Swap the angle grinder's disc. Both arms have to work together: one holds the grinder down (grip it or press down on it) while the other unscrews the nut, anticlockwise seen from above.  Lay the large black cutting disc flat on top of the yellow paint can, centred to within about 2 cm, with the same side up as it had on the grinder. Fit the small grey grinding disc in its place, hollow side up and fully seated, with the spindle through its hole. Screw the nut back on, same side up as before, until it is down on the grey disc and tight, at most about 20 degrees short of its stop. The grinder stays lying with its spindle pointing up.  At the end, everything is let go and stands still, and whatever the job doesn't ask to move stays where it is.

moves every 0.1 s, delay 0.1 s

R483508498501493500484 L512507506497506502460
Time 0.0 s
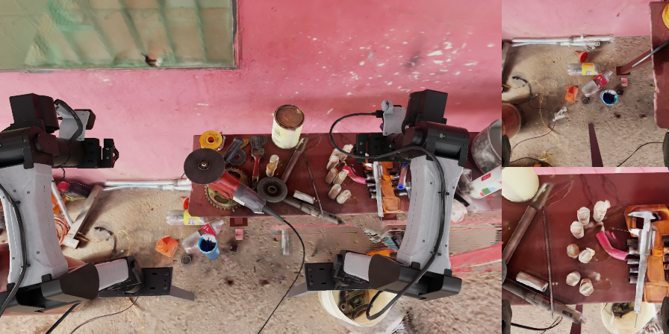C563 R584656342497588547600501504098 L408656334498588547600501503098

R466516496501487501484 L525514511494512503460
R443524490502478501492 L541524518490520505477
R431525486505474502500 L549530522488524507500
R423529482505471503500 L554532525487527509500
R422532481504470503500 L556533526487528510500
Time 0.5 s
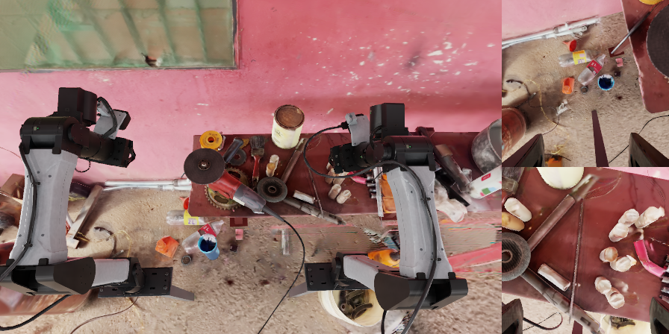C563 R562668341482587546594501535083 L427666340505594533597504475055

R421534481503470503500 L557531527487529511500
R421535481503470503500 L558526529489530510500
R421535480502470503500 L557522529491531510500
R421537480501470503500 L558522529491531509500
R427541482500472501500 L553524527492529507500
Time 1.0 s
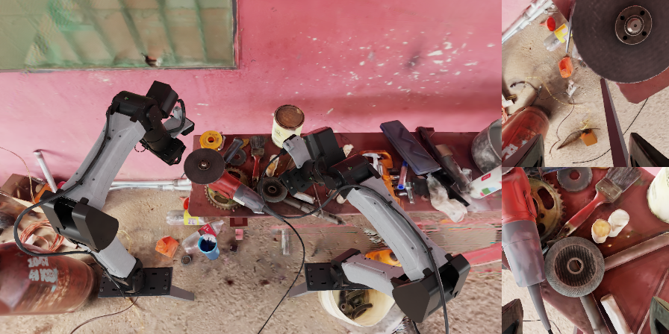C563 R527684336460583538569500572083 L453682349500600509577505437055

R433544483500474501500 L549527525494527506500
R448544489500480501500 L536528519496521504500
R459546493499486500500 L526528515498517503500
R472541497499491499500 L513524510500510502500
R479535498499494499500 L506521509502506500500
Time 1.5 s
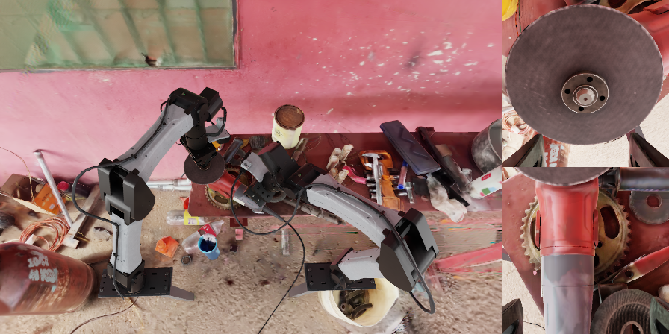C563 R505703335451582529551500586083 L468696355496600500558503419055

R489520497499496500500 L501514503500504501500
R494509496499497500500 L500507499499503501500
R496501496
R495499497
R495499497
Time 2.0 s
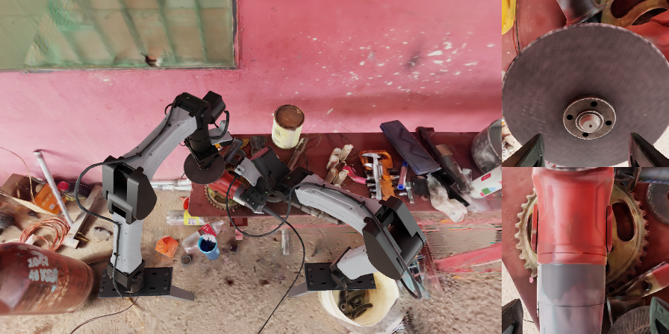C563 R503708335452583527550501587083 L468700355495600500556503417055

R495499497
R495499497
R496500498
R497500499
hold
hold
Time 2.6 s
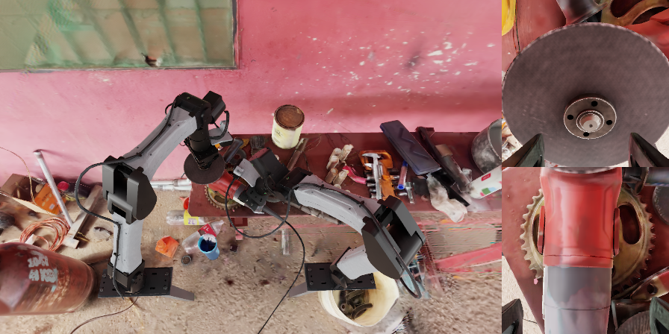C563 R502708335451583526548501588083 L468700356495600501555503417055

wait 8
R496507500 L500503499501500499500
R493516499 L500506498503500498500
R494527496 L499509495
R500536494498502498500 L498503493503500498500
R505534494497503497500 L499496495504500497500
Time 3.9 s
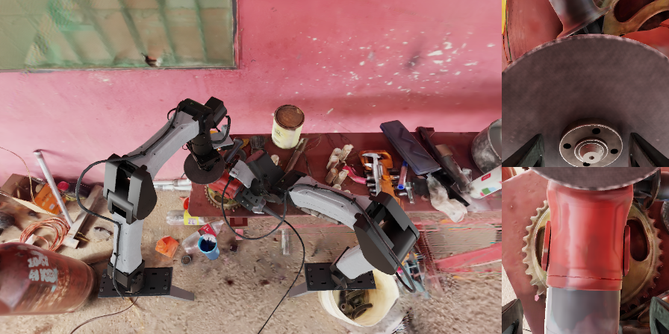C563 R497713335447581527545500589083 L468707356495600501555504417055

R508528496497504496500 L498494496503500498500
R507517498498504497500 L498496496
R507510499499504498500 L498498496
R507507499499504498489 L498498495
R507507499499503498489 L498498495
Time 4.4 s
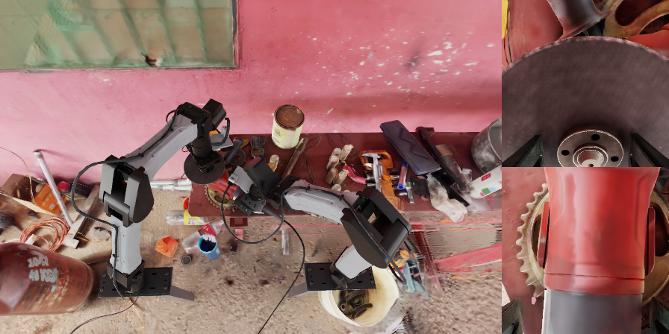C563 R497718334448581526546501589078 L468707356497600504555505417055

R507506499499503498494 L498498495
R507506499499503498500 L498498495
R506505499499503498500 L498498496
R504502500 L498498495
R502501500500501499460 L498498496
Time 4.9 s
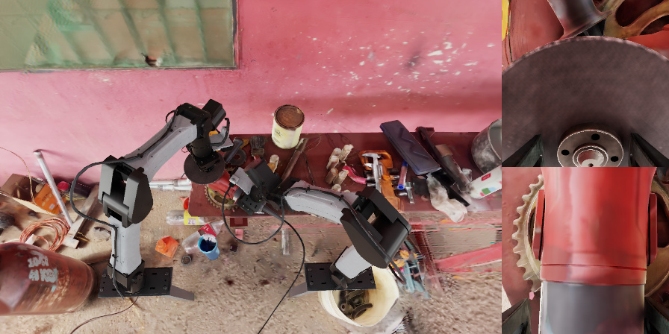C563 R499720334450582526548502588073 L468707356497600504555505417055

R501501500500500499460 L499498497
R501501499500500500460 L499498498
R501501499500500500460 L499498498
R501501499500500500460 L499498499
hold
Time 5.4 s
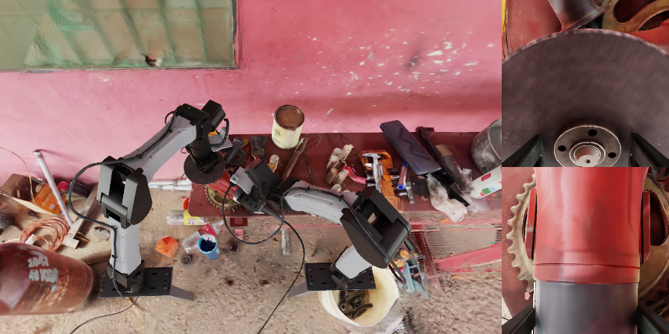C563 R499720334450583527549501587056 L468707355497600504555505417055

R501501498
R501501499
R501501499
hold
hold
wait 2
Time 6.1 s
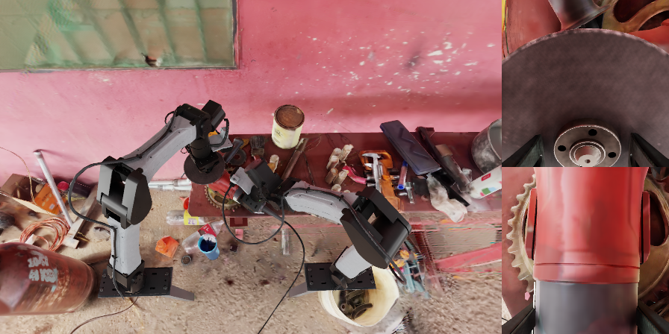C563 R499720334450582527549501587056 L468707355497600504555505417055

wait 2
R500501500 L500498500500500499475
R500502500 L500497499500500500475
L501497499500500500460
L500497500500500500462
L500497500500499500462
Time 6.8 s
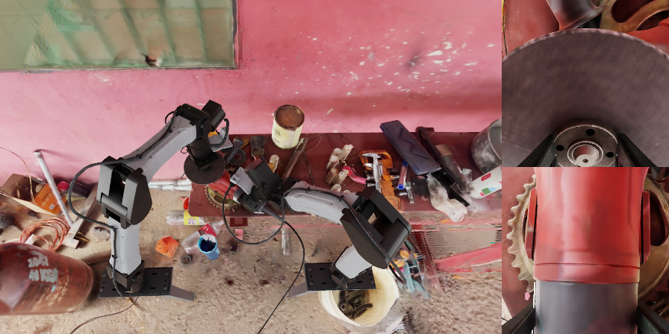C563 R499720334450582527549501587056 L468707355497600504555505416039

L500497501500499500462
L500497501
L500497501501492500490
L500497501501484499490
L500497501501469499490
L500497501501456498490
L500497501501442498490
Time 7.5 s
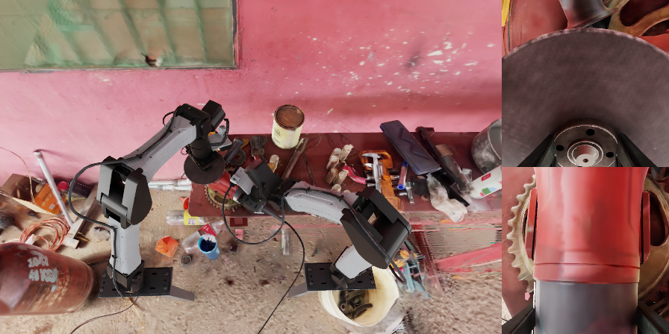C563 R499720334450582527549501587056 L468707355497600504571505429039

L500497501502433497490
L501497501502426497490
L501497500502423497490
L501496500502424497490
L501495500502425497490
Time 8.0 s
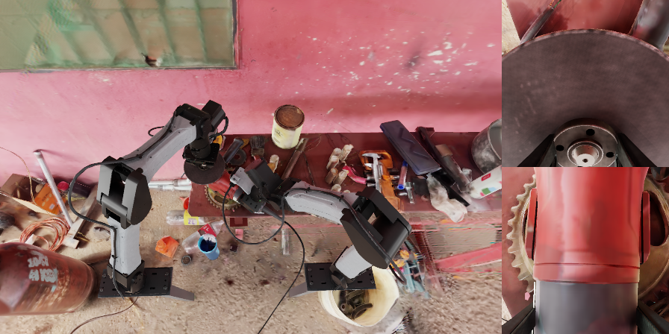C563 R499720334450582527549501587056 L468707355495600503600504505039

L501495500501432497490
L501494500501438497490
L501495501501450497490
L502496501501459497490
L502493500501472498490
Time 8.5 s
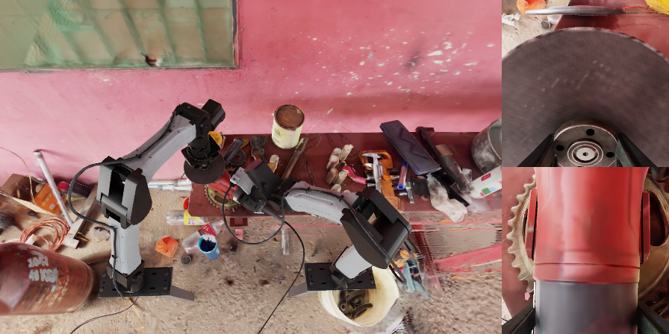C563 R499720334450582527549501587056 L467705355495600502573502568039

L503491500501483498490
L503485500500490498490
L503481501501494498490
L503481503501496498490
L505484505503497498490
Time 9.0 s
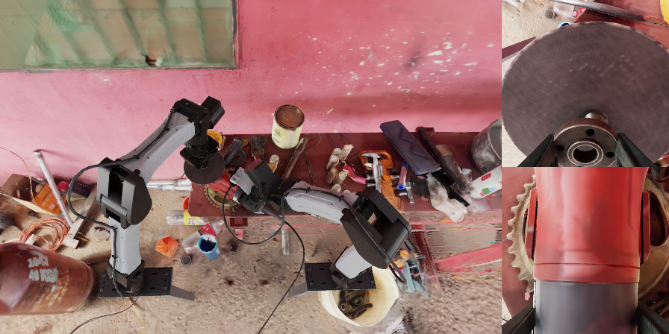C563 R499720334450582527548501587056 L467700354495600500564503577039

L505490505502498498490
L504495505502498498490
L504498505
L503499504
L503499504
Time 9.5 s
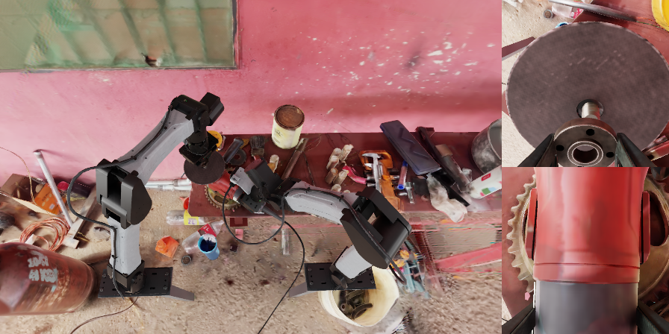C563 R499720334450582527548501587056 L467698354495600501563502577039

L503499504
L503499503
L503499502
L502500502
hold
hold
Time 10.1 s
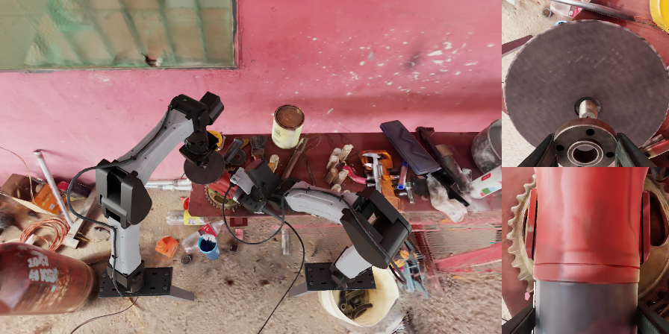C563 R499720334450582527548501587056 L467697354496600501562501578039

hold
hold
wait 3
R500501500500500500527 L494493500498511497490
R500501500500500500527 L487485499497522493490
R504489498501500500523 L477478499498537488490
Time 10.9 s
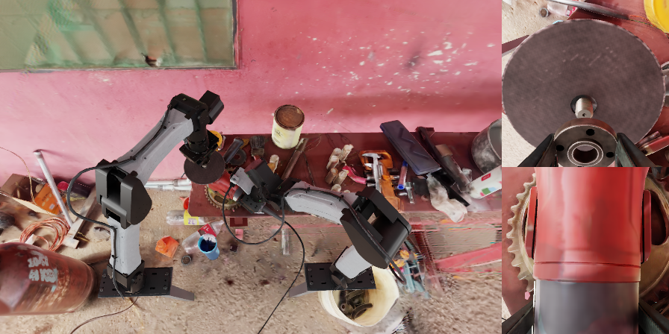C563 R500723333452584525548501587081 L467696355500600501567499574039

R505468499503500502500 L467474498499547484490
R502453499512496502500 L462471497505555481490
R496443500521493503500 L463468497511559478490
R482446502537487500460 L464471495517560478490
R475454503549483495460 L464477493520560478490
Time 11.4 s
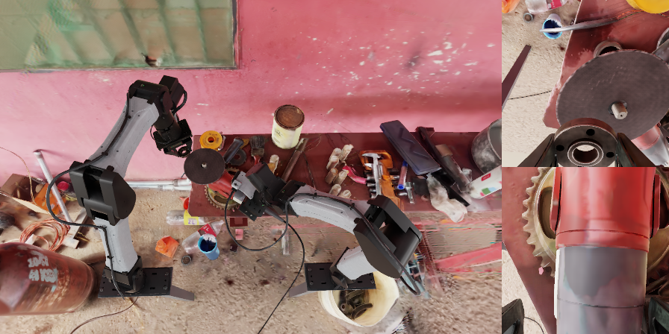C563 R500713329452581532543490590062 L450688358520598499594481529039

R471464504557484490473 L470484490520554482490
R473470507561488486491 L476488489519548484490
R474475511560495484495 L491492488513534489490
R479485512557501480500 L500494489508523492490
R482491513552508479500 L505495489504513495490
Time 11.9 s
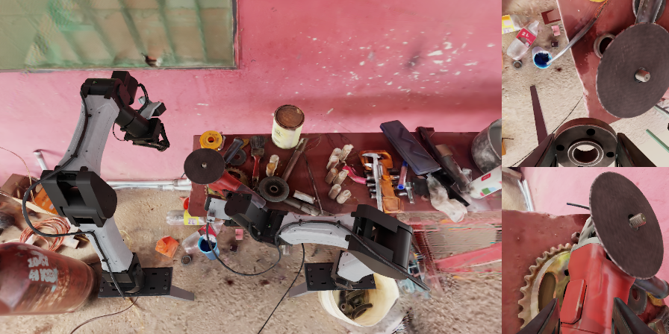C563 R481706327446547570522428566035 L439684359537593504591464478039

R482491513548511479500 L505496489502508496490
R484493515542515479500 L504497489501505497490
R482490516538518481500 L503497489500503497490
R486488516530518485500 L502497492
R492493515524518486500 L501498495
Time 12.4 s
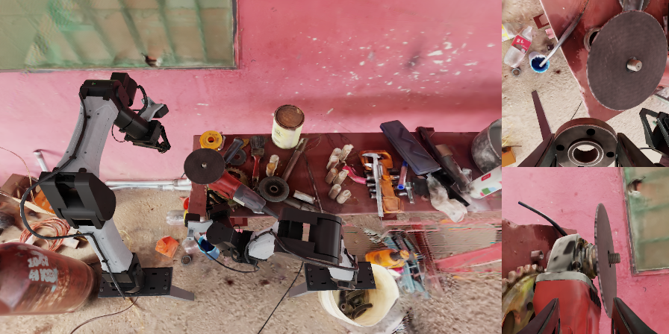C563 R471710329462514591509402519035 L440683357540591503588462471039

R498490512515513490500 L500500497
R498487509509509493500
R497482505505505498500
R494480504503504502500
R494482504502502503500
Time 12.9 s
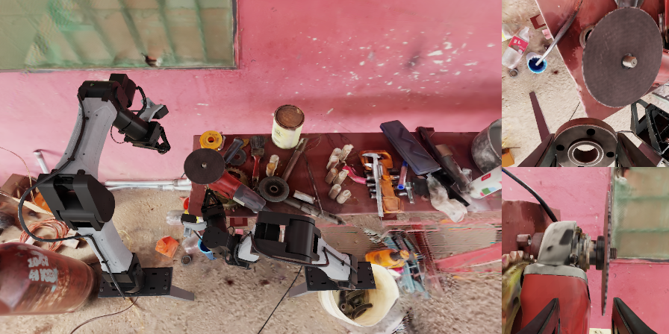C563 R473712332472508596498400507035 L440683356541591502588461471039

R493482503502502504500
R494486502502501503500
R497489502
R499492501
R499495501
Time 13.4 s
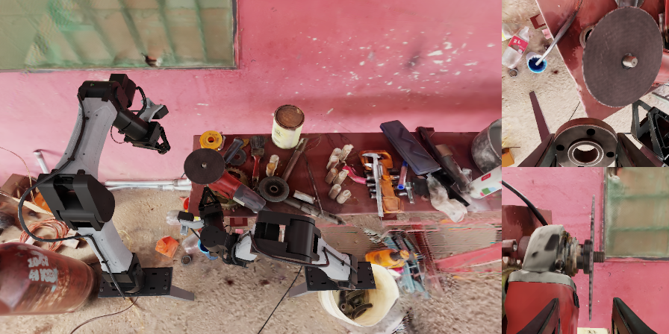C563 R471709332473506596499400505035 L440683356541591502588461471039

R499495501
R499495501
R500496501
R500496501
R500497501
R500497501
R500497501
R500497500
R500497500
R500498500
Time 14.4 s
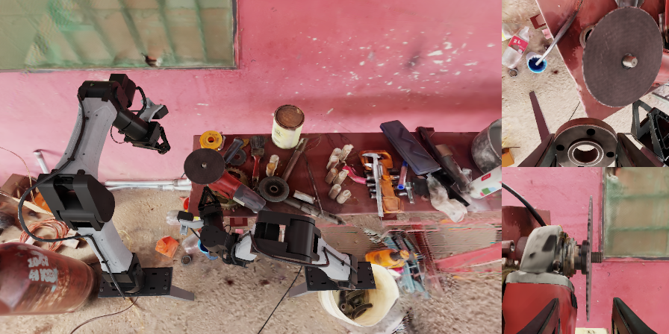C563 R471708332473505596500400505035 L440683356541591502588461471039

hold
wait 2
R497501505
R494501511
R491501516
R491504521
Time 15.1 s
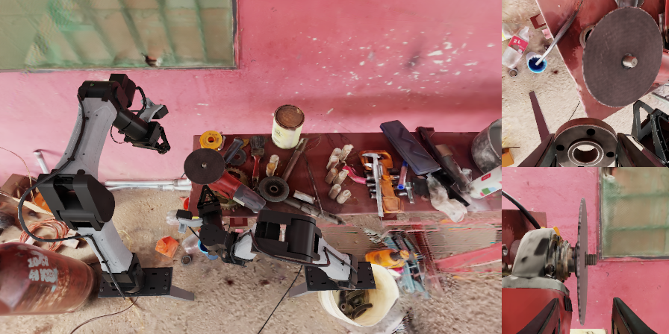C563 R470706335474503596504400505035 L440683356541591502588461471039

R492509519500499497494
R493513515500499496494
R494517509500498495490
R496520505500498494493
R497522502499498493500
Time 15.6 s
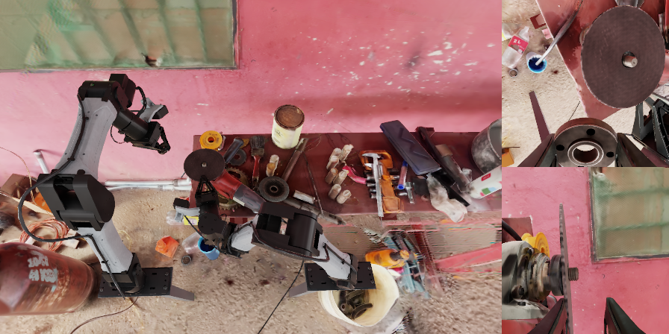C563 R468703340474502597507400503023 L440683356541591502588461471039

R498522502499499494500
R498521502499499494500
R498521502499499494500
R499518502499499495491
R500510501499500497491
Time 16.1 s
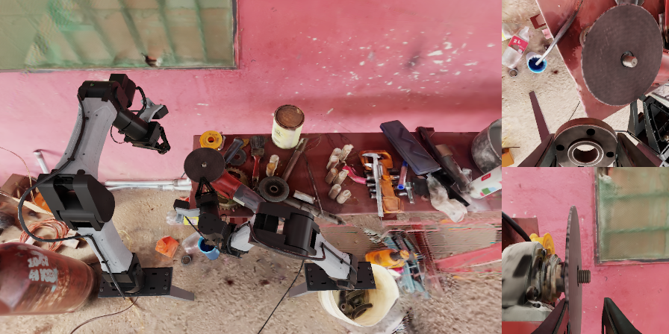C563 R468707340473503596503400504019 L440683356541591502588461471039

R500505500
hold
hold
hold
R500501500500500500485
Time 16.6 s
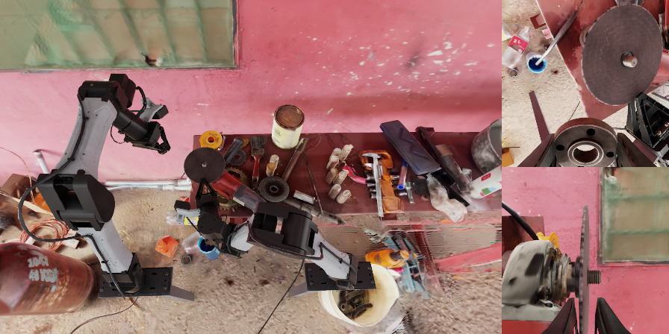C563 R468708340473504596501400505015 L440683356541591502588461471039

R500500500500500500485
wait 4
R501496500
R501492499
R501485499
R501479499
R502472499
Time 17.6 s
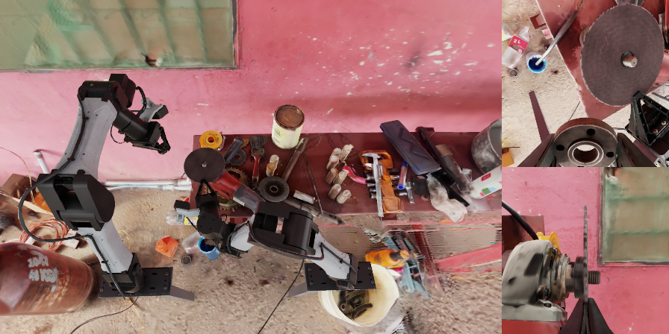C563 R468708340474505596498400505002 L440683356541591502588461471039

R502465499501500503499
R502467499501500505499
R502470499501500506499
R502475499501500506499
R502477499501500506499
